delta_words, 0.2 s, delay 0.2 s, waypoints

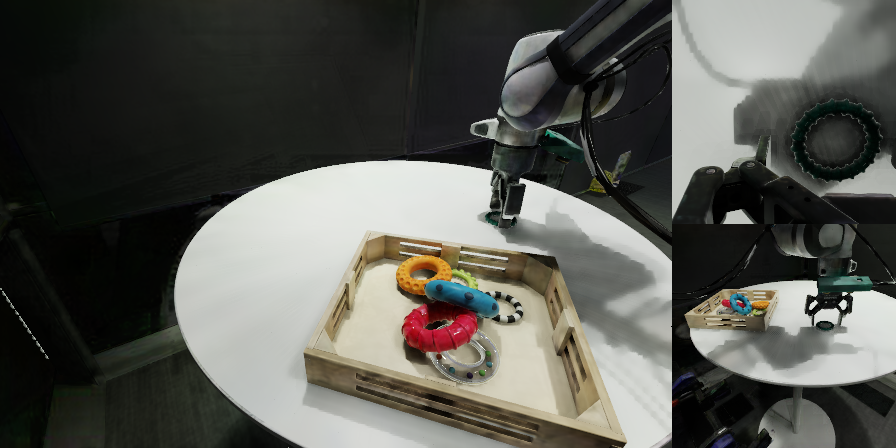R 342 350 621, 0 100 0, -22 0 -98, 88. Camera 357, -2 49 87, 100 4 0

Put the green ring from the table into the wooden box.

R right 1 up 1 near 4 tipaway 0
